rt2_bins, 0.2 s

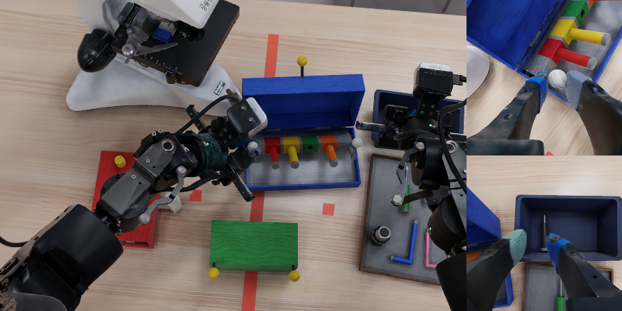R 420 -213 107, 67 -1 -74, -4 -100 -2, 22. L 356 14 80, 43 -55 -72, -79 -61 0, 15. Camera 37 13 890, 35 3 -94, 9 -100 0

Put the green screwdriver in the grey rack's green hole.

0 108 125 123 135 122 127 194 128 128 128 128 128 128 244
